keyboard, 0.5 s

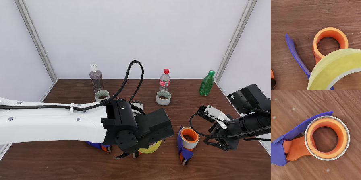R 268 450 284, -38 87 31, 64 0 77, 53. L -3 433 287, 5 79 61, 99 2 -10, 19. Camera 575, 0 63 77, 100 0 0

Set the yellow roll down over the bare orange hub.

L> a6 f15 w46 i1 x16
